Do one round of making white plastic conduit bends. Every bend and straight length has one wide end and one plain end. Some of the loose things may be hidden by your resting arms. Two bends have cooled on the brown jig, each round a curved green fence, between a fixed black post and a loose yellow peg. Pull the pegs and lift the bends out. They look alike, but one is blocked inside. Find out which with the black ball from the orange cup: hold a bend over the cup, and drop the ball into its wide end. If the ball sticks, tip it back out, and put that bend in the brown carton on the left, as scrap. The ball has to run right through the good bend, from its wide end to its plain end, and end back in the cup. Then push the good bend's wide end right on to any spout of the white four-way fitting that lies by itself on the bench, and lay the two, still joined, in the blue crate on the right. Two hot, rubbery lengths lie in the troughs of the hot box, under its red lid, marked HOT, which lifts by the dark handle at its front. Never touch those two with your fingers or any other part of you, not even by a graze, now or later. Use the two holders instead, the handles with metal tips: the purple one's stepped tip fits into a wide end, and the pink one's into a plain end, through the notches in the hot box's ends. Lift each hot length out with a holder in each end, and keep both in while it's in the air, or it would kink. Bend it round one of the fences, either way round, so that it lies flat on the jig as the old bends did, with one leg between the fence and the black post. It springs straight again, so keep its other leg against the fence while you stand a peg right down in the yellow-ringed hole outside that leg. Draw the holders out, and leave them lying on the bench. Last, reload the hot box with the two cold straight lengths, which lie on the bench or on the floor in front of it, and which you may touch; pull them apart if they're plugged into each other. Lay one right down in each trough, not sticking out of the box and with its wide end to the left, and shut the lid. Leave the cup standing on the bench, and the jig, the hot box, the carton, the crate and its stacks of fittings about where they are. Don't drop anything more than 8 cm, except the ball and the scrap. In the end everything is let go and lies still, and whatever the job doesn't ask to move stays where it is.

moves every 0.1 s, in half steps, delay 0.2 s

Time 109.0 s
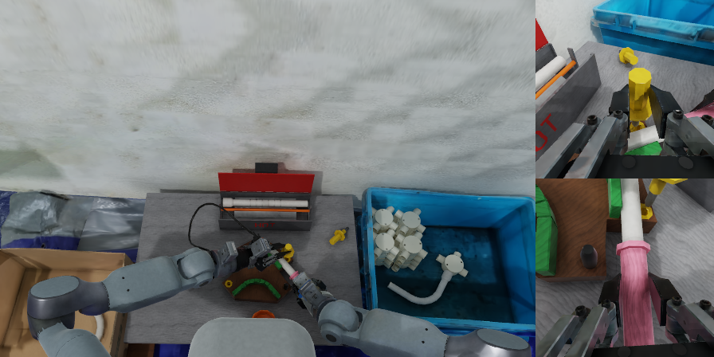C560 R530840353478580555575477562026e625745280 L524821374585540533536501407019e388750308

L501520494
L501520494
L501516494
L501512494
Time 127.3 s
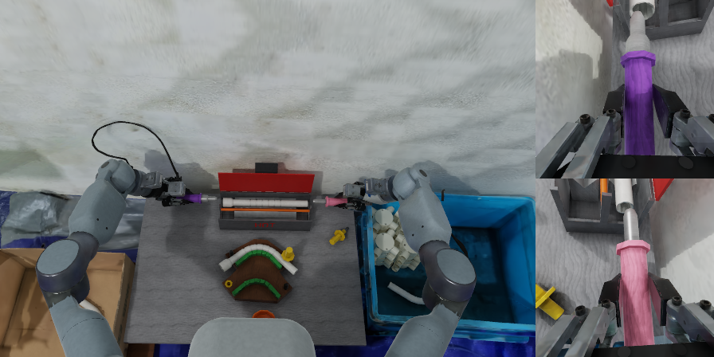C560 R561833417444580521502476597026e601739319 L447833421559579519499525403026e396739322

R482514497 L519518495
R479510496 L519512495
R473504496 L532506495
R468502495 L542506494
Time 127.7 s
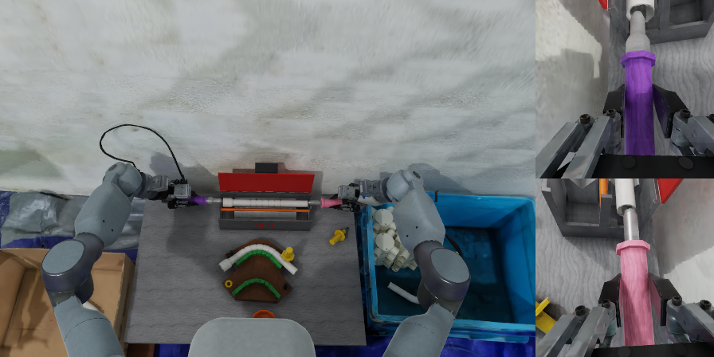C560 R557836418444580521502476597026e599740319 L451836420559579520499525403026e398740323

R468502495 L545504495
R471504496 L542504494
R473502496 L537504495
R478502495 L525504495
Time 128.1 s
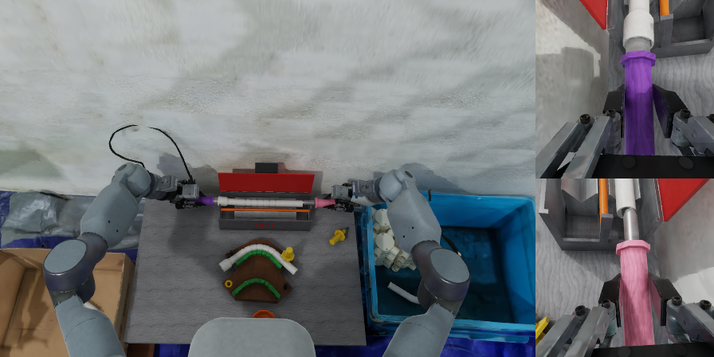C560 R552836418445581521503476597026e599740319 L458837420558579520499525403026e399740323

R473502496 L530502496
R477504498 L523502497
R485504497 L516504497
R493502495 L509504498
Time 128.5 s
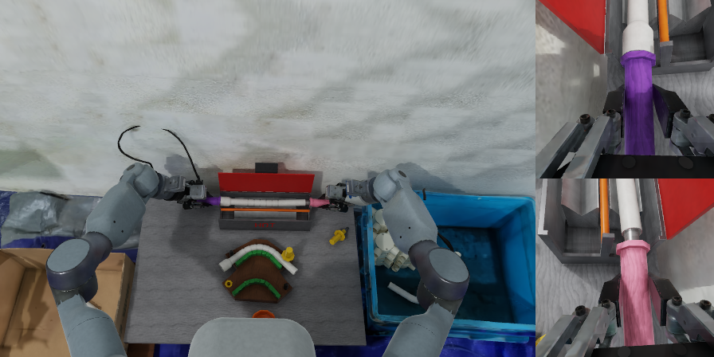C560 R548836418444580521502476597026e599740320 L463836420558579519499525403026e400740324

R499504496 L502504499
R500504497
R500504497 L502504499
R500502497
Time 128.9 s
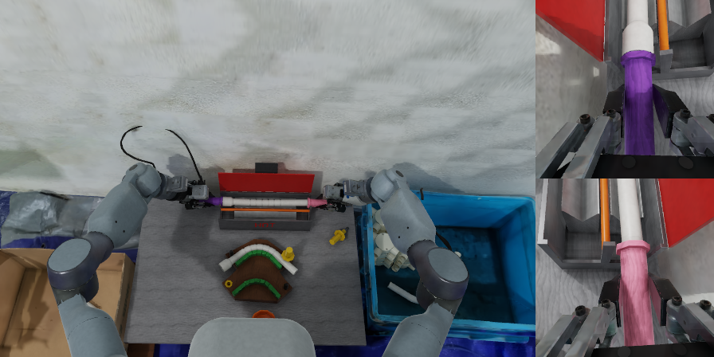C560 R546836417444580521502477597026e599740320 L464837420558579519499525403026e400740324

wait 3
R499484498 L502484499
R500466500 L500466500
R500444503 L501442502
R498432504 L501430502
R499420493494502502490 L502418493494498499490
R498412481488504502490 L502410483489496499490
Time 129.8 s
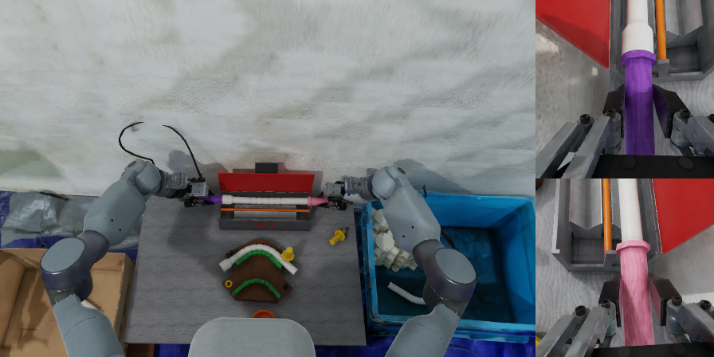C560 R546830417445581520502477597026e602737318 L464830419558579519499524403026e397737323

R496436457476512502490 L500432459476492499490
R490462434463518502490 L497462436462488498490
R489488411461520503490 L496486419462486498490
R487494402465522505490e542508453 L493494413466482497490
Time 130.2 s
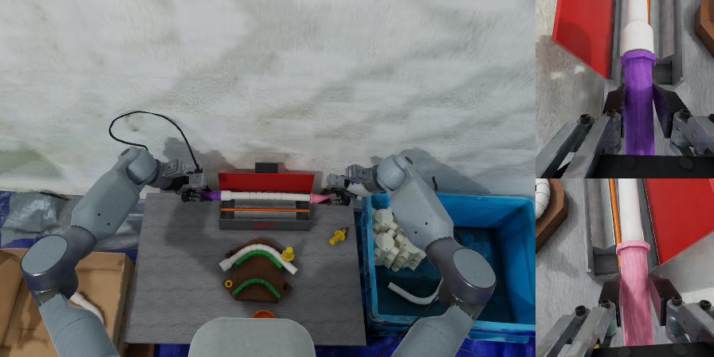C560 R546817409445583511509493599026e608731315 L464817413557581510504509400026e391731321

R487500392474524503490e557514428 L497498402473480496490e443512443
R478498391483526504490 L501500396482480497490e432514426
R473496388491526505490 L505496395490480498490
R472498386494526502490 L508494393495480497490
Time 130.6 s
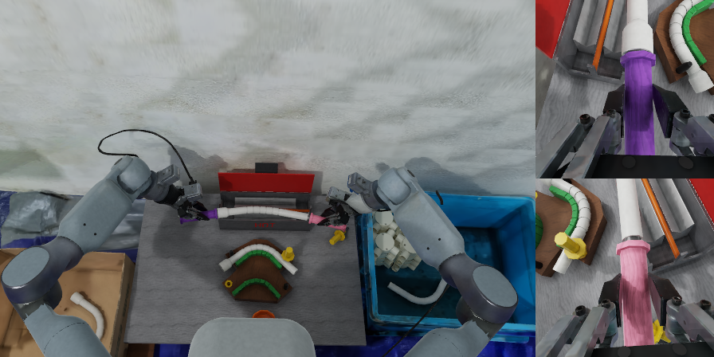C560 R544816390444583503528515595026e617731305 L461817395558581500519487403026e383731314

R471498382497526500490 L511496390497480497490
R468496384500526500490 L510498389499480498490
R466496383500526500490 L513496389500480500490
R465498384497526500490 L513496389500480500490
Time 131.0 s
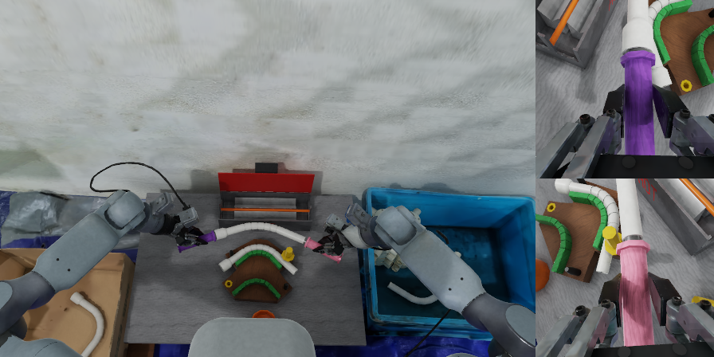C560 R540816369446583513549518585026e628730285 L461817376558581508536483408026e370731296

R465498384497524500490 L514496388499482498490
R463498385500524500490e519460444 L513496386497482500490
R464506393500522500490e511466457 L512504395497484500490
R465516394497518500490 L513512402499486498490
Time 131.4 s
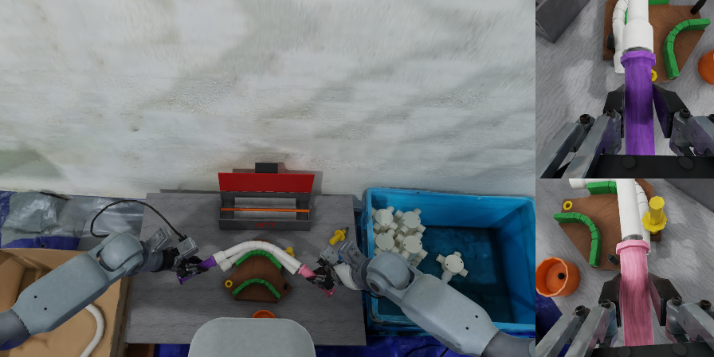C560 R534816348450583524566518573026e634726269 L462817355556581518552483416026e362727279

R475536428496512501490 L510534433499492498490
R483552457496506501490 L507552455
R494554487 L503552482
R499548496 L499546493
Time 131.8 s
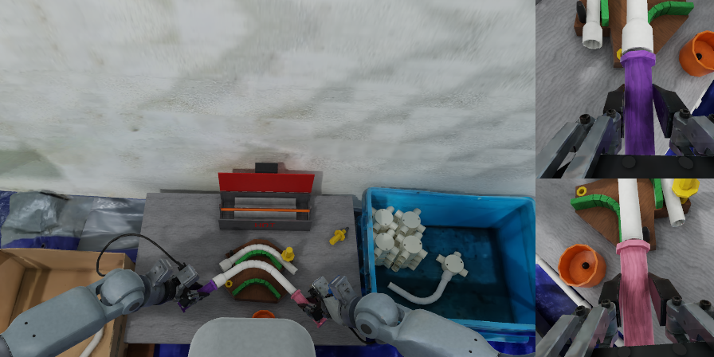C560 R529821332454583530574519564026e635723264 L463822340554581523559483421026e359723270

R503528500 L499524498
R502510499 L497510500
hold
hold
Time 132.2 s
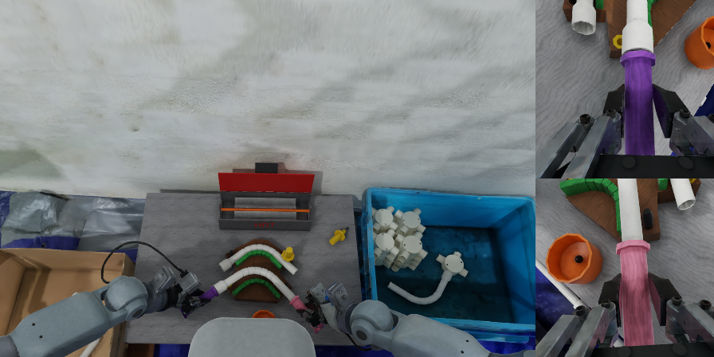C560 R529828330454584529575519563026e634727266 L463829339554581522559483421026e359725271

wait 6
R498512501499498498490 L500510497
R498524501495498497490 L500520497502498499490
R500532500 L500532497
R503534503 L500538497
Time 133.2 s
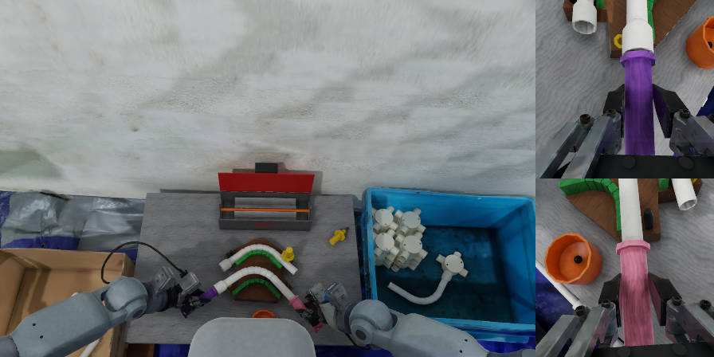C560 R528830331454584528575519564026e634728266 L463830339554581523559483421026e360726271

R504538499 L502538496
R505538496 L502536493498496501490
R503528495 L506526488498492501490
R503518495 L510518484500490500490
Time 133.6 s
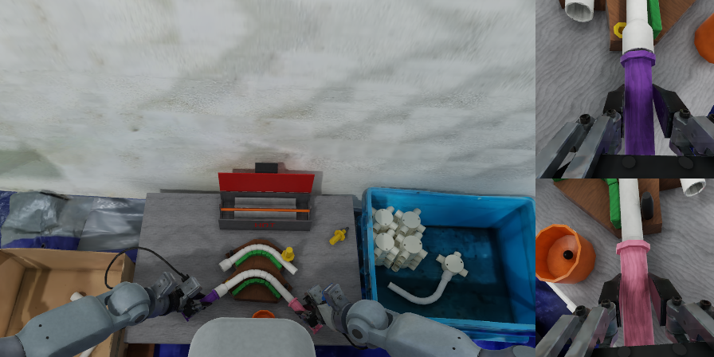C560 R528836331455585527575519564026e633731268 L464837338554581524559483421026e360729273

R505510493 L515508480500490500490
R506510492 L516504479499492498490
R506508492e501492507 L513500484
R506506492e502492509 L506500492
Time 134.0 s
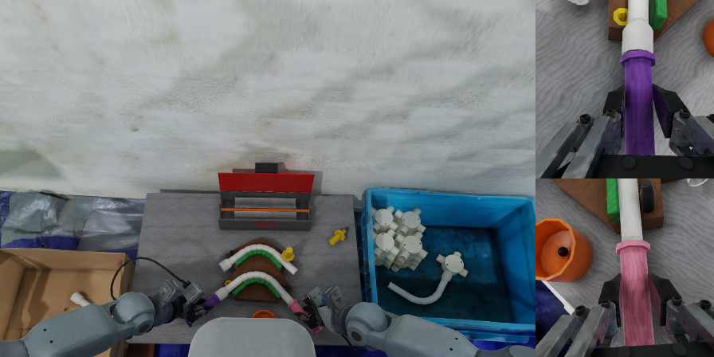C560 R528839331454585528575519564026e632733269 L464841336552581528565484426026e361731272

R508506494 L503498497
R508506494 L504498499
R506506492 L504498499
R506504495 L503498497
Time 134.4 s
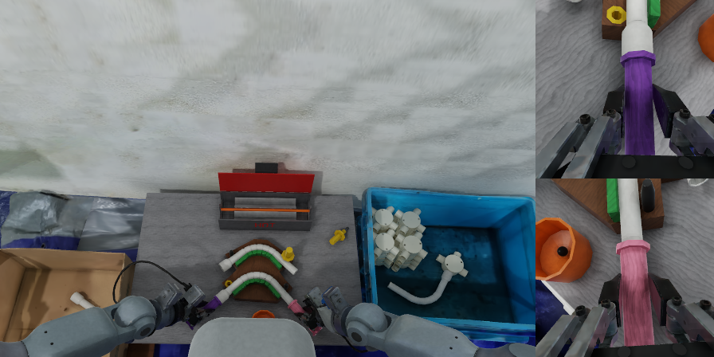C560 R528839330454584528574519564026e632732270 L465841334552581528566483427026e361731272

R505504496
R503502497
hold
hold
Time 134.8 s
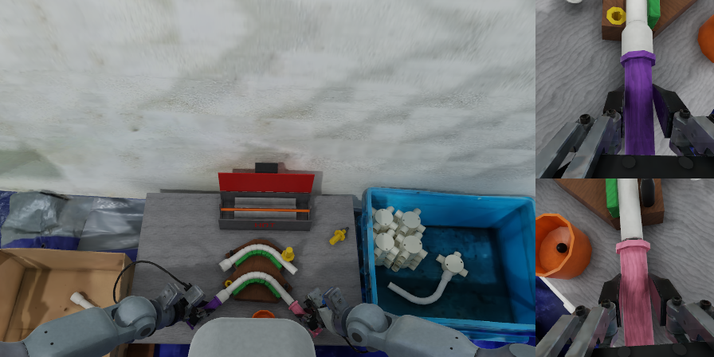C560 R529840330455585527575519564026e632731270 L465841334552581528566483427026e361731272

hold
R506498508502492499490
R511496514502484499490
R526496497500490500490
R536498478
R546498455
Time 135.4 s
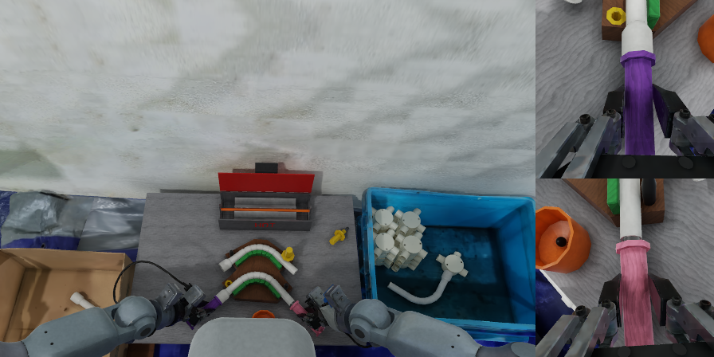C560 R531840330454585524570519568026e633729269 L466841334552581528566483427026e361731272

R557498443
R566476490519480492490
R567452541537460485490
R538468588539448484490
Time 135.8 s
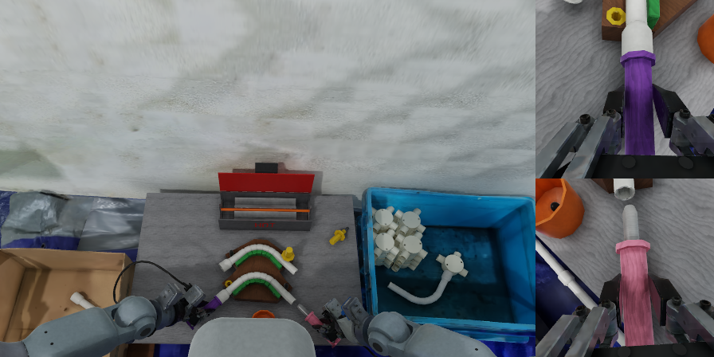C560 R543840321454586524568516571026e636721262 L466841334552581528566483427026e361731272

R512500606533442481490
R496526593524454485490
R499542568518470490490
R498542533509484495490
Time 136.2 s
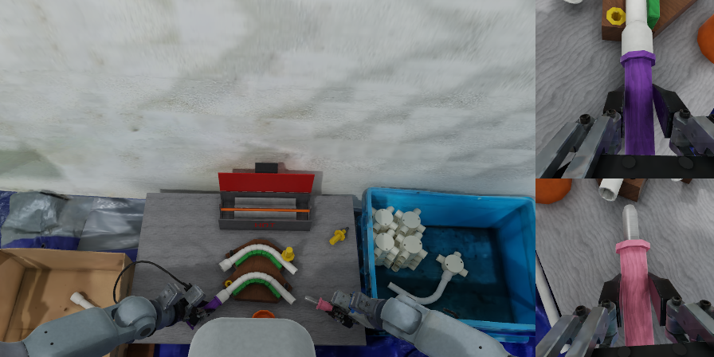C560 R550838335456586527537490592026e636720262 L466841334552581528566483427026e361731272

R496534511
R494516502501498502520
R493502504501500502520
R493498504501500502517
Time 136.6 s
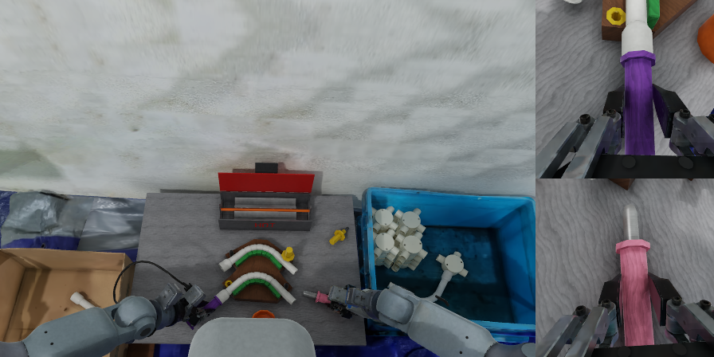C560 R551846341456586527528484595027e634726268 L466841334552581528566483427026e361731272

R493496504501498502506
R491496502
R490496503
R493496504
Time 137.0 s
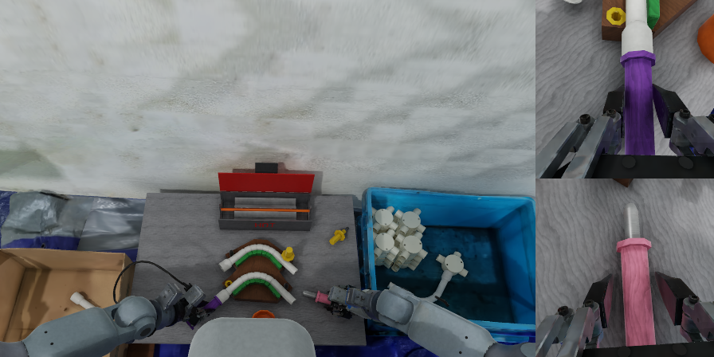C560 R551846340456586527528484595044e634726268 L466841334552581528566483427026e361731272

R497498503
R498498504
hold
hold
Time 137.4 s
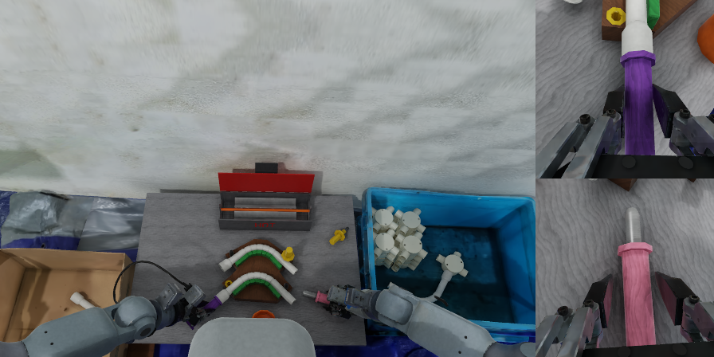C560 R550846341456585527527484595044e634726268 L466841334552581528566483427026e361731272

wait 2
R512474493
R526448484
R527424511500486490500
R517412540500472482500
R510404582505462475500
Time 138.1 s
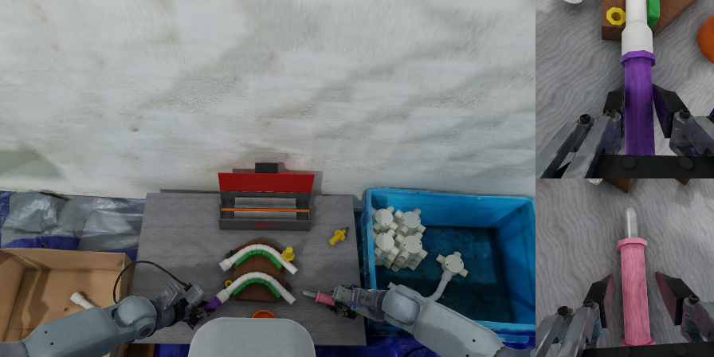C560 R554840339457587525524485596044e635722266 L466841334552581528566483427026e361731272

R509412593503456469500
R505428607503454466500
R510444610505452465500
R508474607502450465500
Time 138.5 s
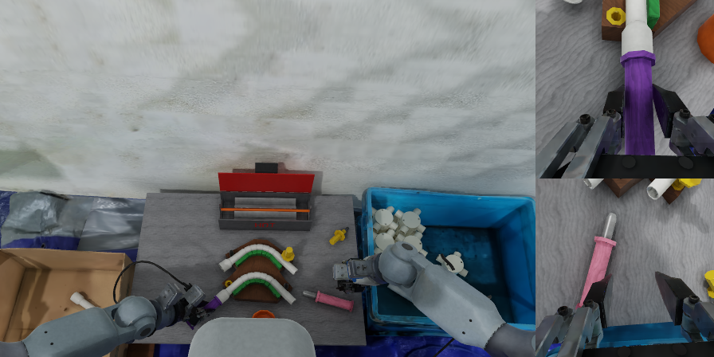C560 R557824352470594513491484598044e633723275 L466841334552581528566483427026e361731272

R512500604501450463500e437524619
R513528598499452464500e429522612
R511544596499454467500
R514546574499464473500
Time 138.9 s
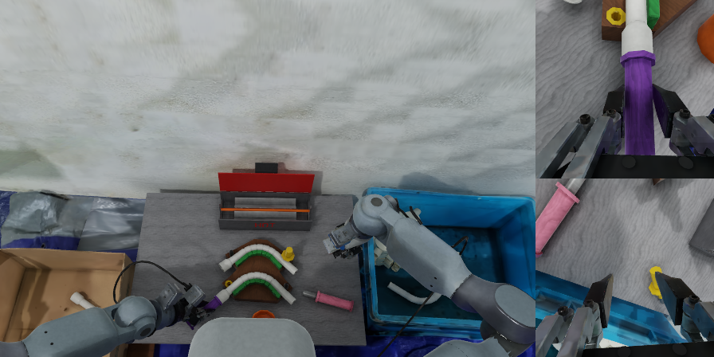C560 R558820373492599507451490587044e622727299 L466841334552581528566483427026e361731272

R513540551499476480500
R513522523498490488500
R504508505e492490512
R504502499e501488504
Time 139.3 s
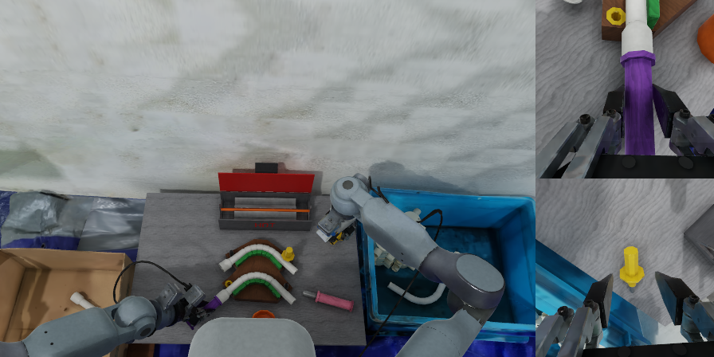C560 R560828386508599507431500572044e610729314 L466841334552581528566483427026e361731272

hold
hold
hold
hold
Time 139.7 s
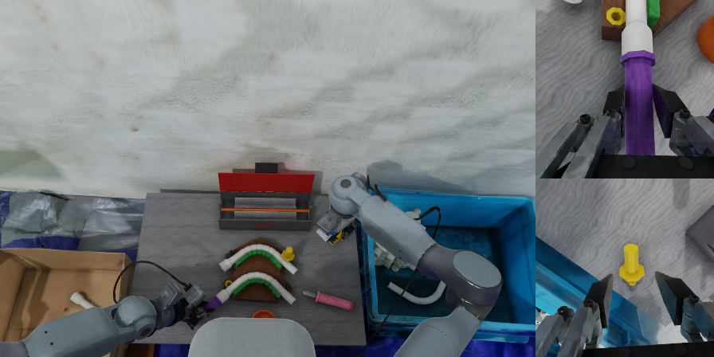C560 R561828387509599507431501572044e609729315 L466841334552581528566483427026e361731272

R503530500
R504558502
R506568498499498498500
R507562499
R506548501
R504538499
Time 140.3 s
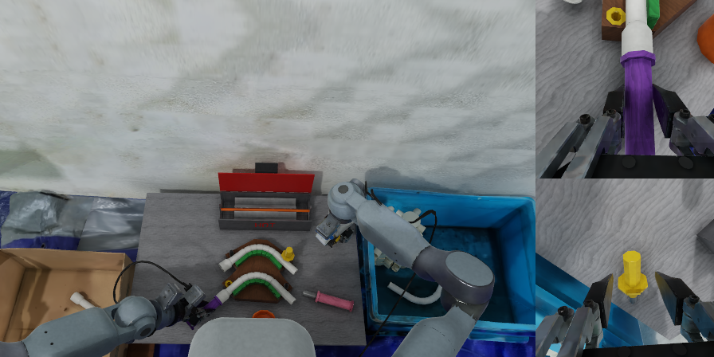C560 R561838388508599507431501572044e607732316 L466841334552581528566483427026e361731272

R503520500500498500460
R502508499500498500460
R500502500500500500468
R502502499500500500483
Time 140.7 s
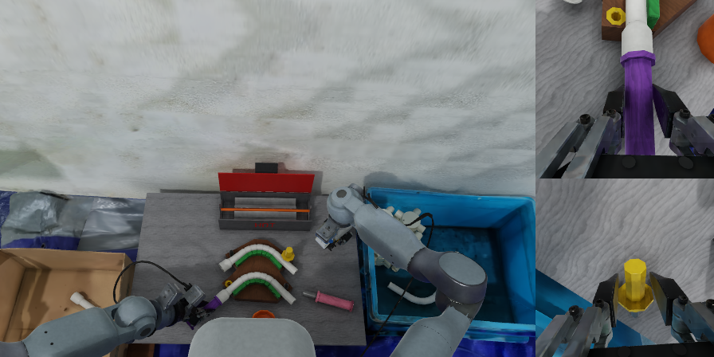C560 R562844388508599507430501572026e606735316 L466841334552581528566483427026e361731272

R502502499500500500483
R502502499500500500483
R500500500
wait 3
R497468497
R495436497
R454416488494500508490
R417416475487502516490
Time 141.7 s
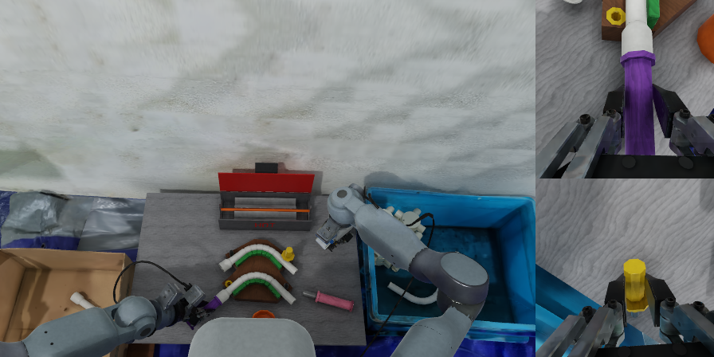C560 R562841386509599506430502572019e606734316 L466841334552581528566483427026e361731272

R397420468484502518490
R394422465482502520490e483468527
R393424463484502521490e482462528
R401428464484502518490
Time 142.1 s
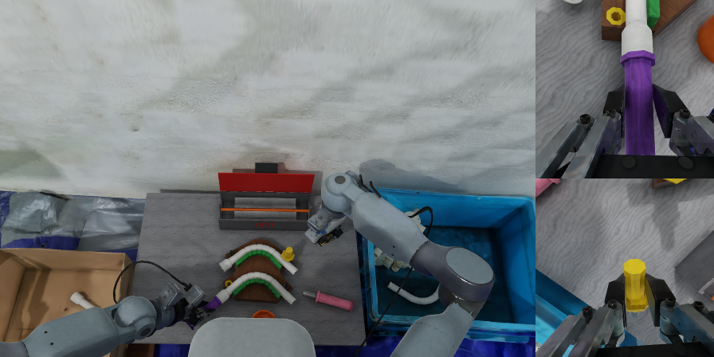C560 R546826380498600495432502573019e606729318 L466841334552581528566483427026e361731272

R400432460482502520490
R393432461482502522490
R392434459480502526490e475476523
R389438456479504528490e475474523
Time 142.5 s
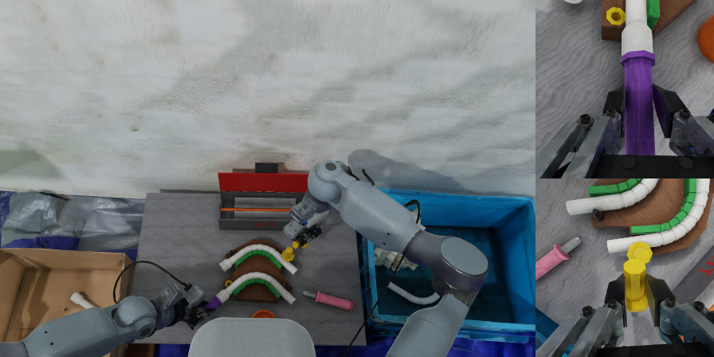C560 R525812371483597481434503575019e602725322 L466841334552581528566483427026e361731272

R397452460477506526490
R391462455474506531490
R385484454467510542490
R385504454464512547490e476560499
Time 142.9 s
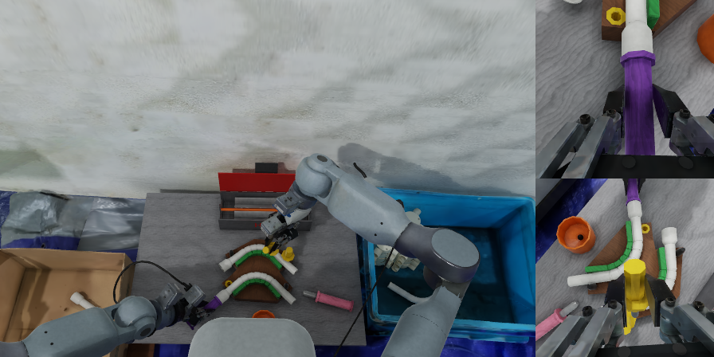C560 R502801361462586467436502577019e597725326 L466841334552581528566483427026e361731272

R405540459464516550490e476580486
R423566465464516550490
R454580475471514537490
R471576487482510522490
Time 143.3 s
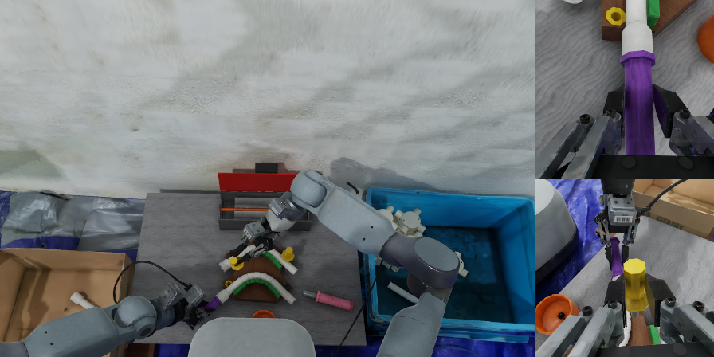C560 R480803352432557453443500582019e592738325 L466841334552581528566483427026e361731272

R487560500493506511490
R494556502
R498530504e484502508
R498510501e494494508
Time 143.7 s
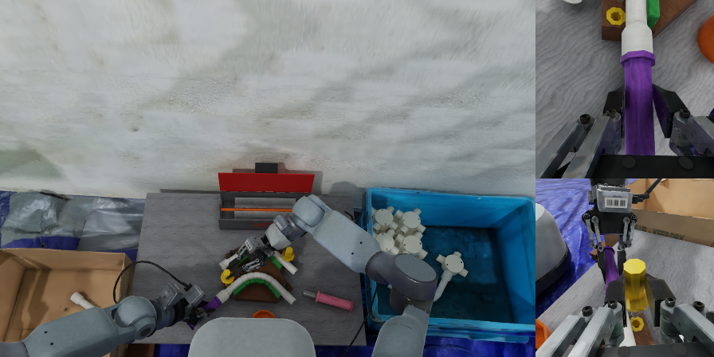C560 R475817349422541452448501585019e586752321 L466841334552581528566483427026e361731272

R500496503
R497494503
R497494500
R497494500
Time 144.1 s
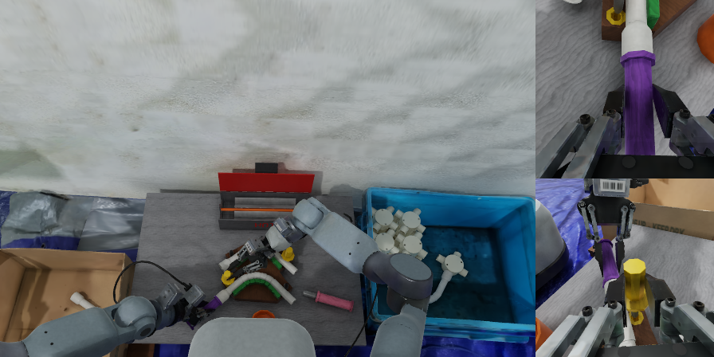C560 R476820350422541452448501586019e585752322 L466841334552581528566483427026e361731272

R497496500
hold
hold
hold
hold
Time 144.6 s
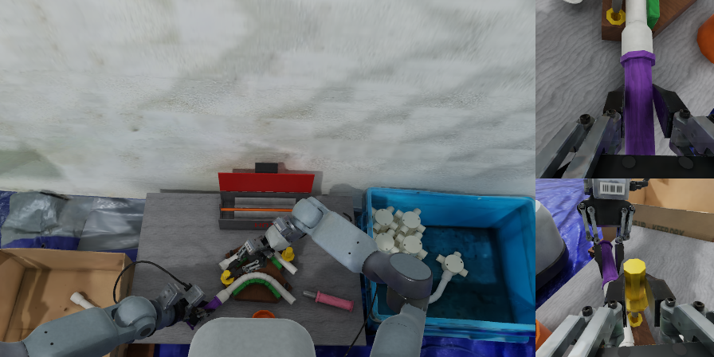C560 R475820350422541452448501585019e585752322 L466841334552581528566483427026e361731272

R503504500
R504510499
R504510499
R503510497
R502508499e496490508
R499508498e496488511
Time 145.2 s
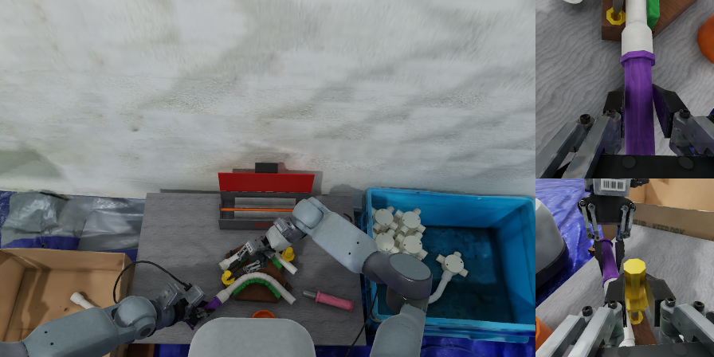C560 R476821350422541452448501585019e584752322 L466841334552581528566483427026e361731272

R501510502
R501510502
R501510502
R500512500
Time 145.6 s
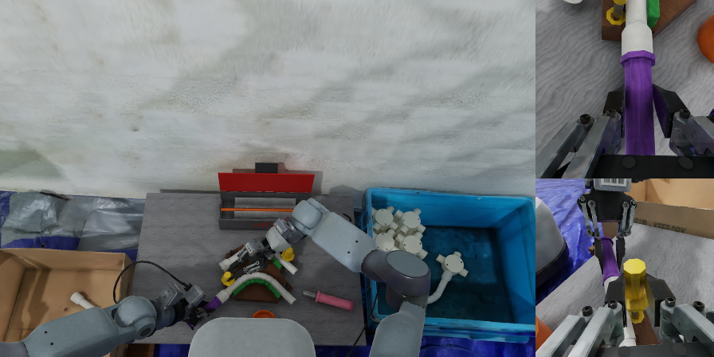C560 R476822350422541452448501585019e584751323 L466841334552581528566483427026e361731272

R500508497
R502506499e497494505
Re499492506
hold
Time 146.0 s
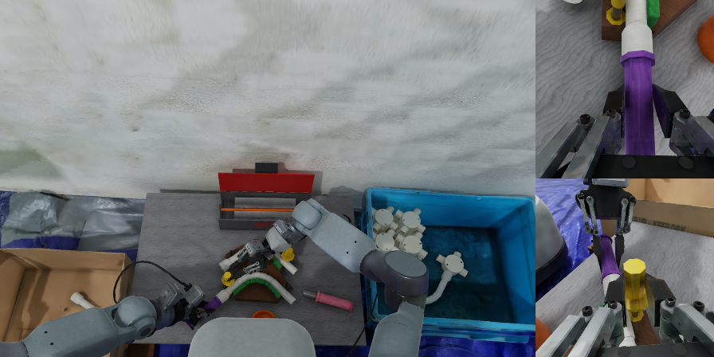C560 R475823350422540452448501585019e583751323 L466841334552581528566483427026e361731272

hold
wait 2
R500510500
R500516500
R500518500
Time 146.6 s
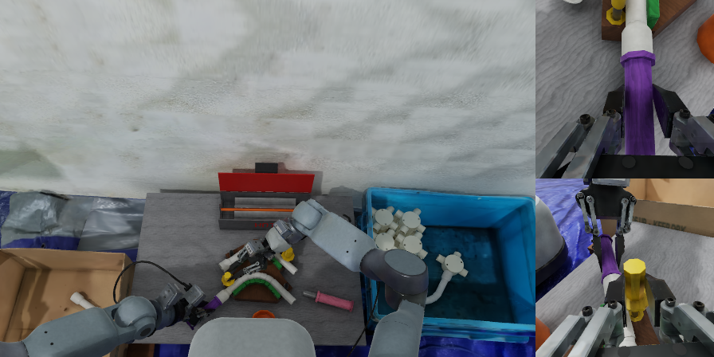C560 R475824350422541452448501585019e583751324 L466841334552581528566483427026e361731272

R500518500
R500516500
R502512499
R502506499499500498523
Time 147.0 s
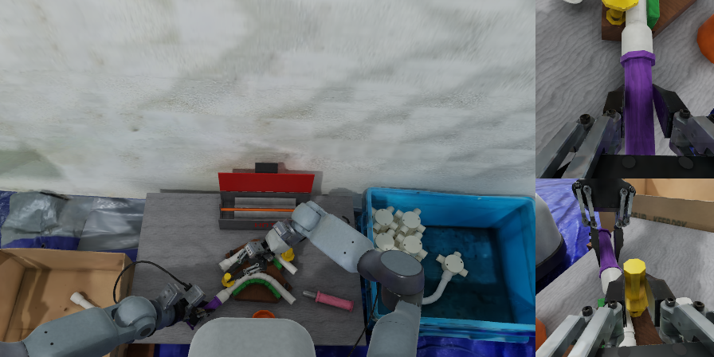C560 R475827350422541452448501585019e581752324 L466841334552581528566483427026e361731272

R500504500499500498523
R500502500500500500518
R499500498500500500506
hold
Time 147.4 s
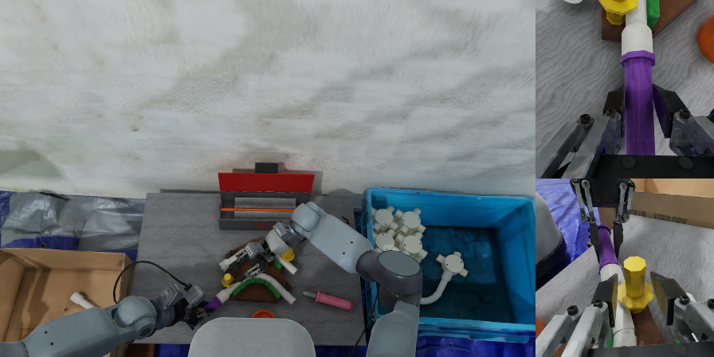C560 R476828350422541452448501585037e580753324 L466841334552581528566483427026e361731272

hold
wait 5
R527484511 L495498507500504500490
R552468522 L490498510500510500490
R582464503499506493500 L487498516501512502490
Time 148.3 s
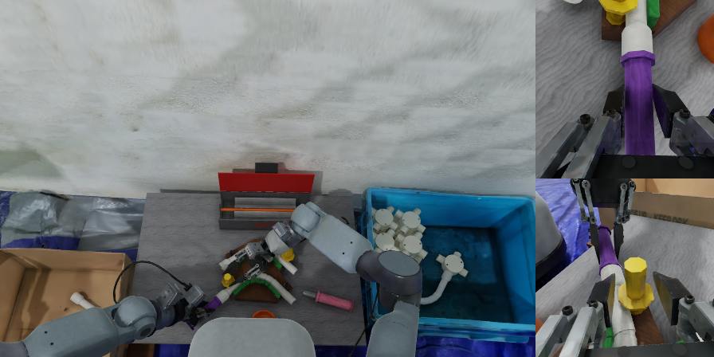C560 R476828349423541452448502585040e582752323 L466840334552581527565483426026e361731272

R593464468500510487500 L485498520501510502490
R602470435500508484500 L477498506
R596470422500506484500 L468498495
R593476414500508484500 L454500481
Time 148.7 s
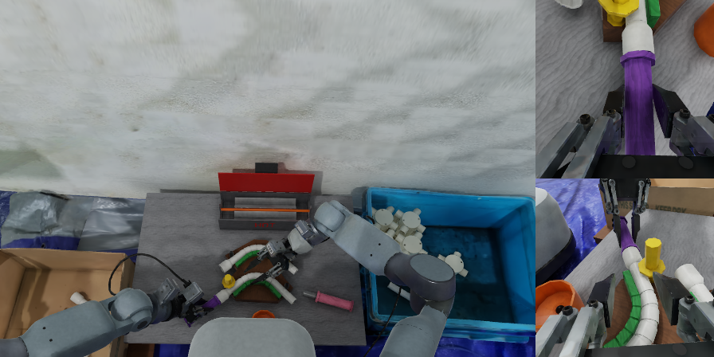C560 R494822348423547456453506588040e598744317 L464840335555581523559482421026e361730272

R591482413501510486500 L446502475
R586494406503510485500 L440502471
R581504403504512486500 L439502470
R569520398507512487500 L437490518518506516490
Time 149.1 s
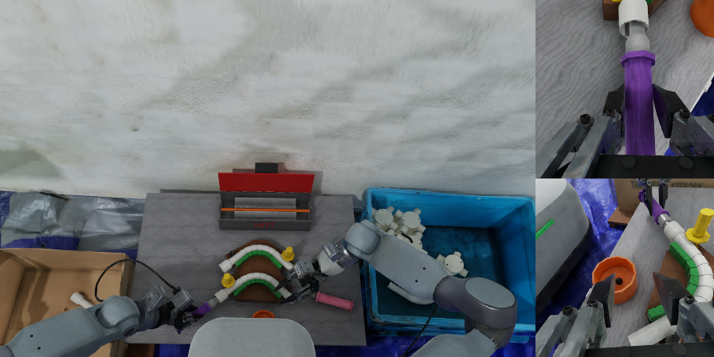C560 R515820332426557463462510592040e620733300 L457840329555580522559482421026e359724268

R562538393509514485500 L435480563534512532490
R544554389509516485500e536474396 L456480592543516527490
R534568393509518485500e525480410 L472488595544520519490
R526578402510518484500 L479520563526510510490
